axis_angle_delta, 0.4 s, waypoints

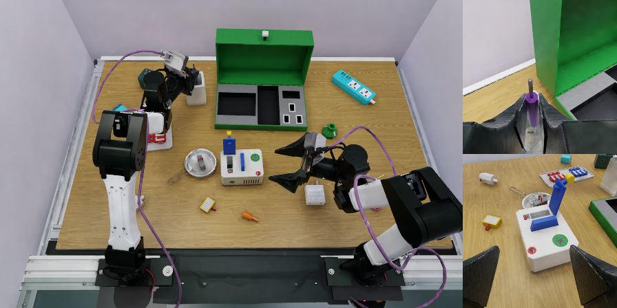R 259 -73 134, 25 97 1, 97 -25 0, 81. L 597 168 134, 86 -52 3, -52 -86 -2, 13. Camera -172 50 947, 49 0 -87, 0 -100 0

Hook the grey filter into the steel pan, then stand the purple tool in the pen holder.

right position: 0.0 0.0 0.0; rotation: 0.41 0.91 -0.08 0.1; gripper: 8.2
left position: -0.4 0.4 -1.7; rotation: 0.00 0.96 0.27 1.8; gripper: 4.0
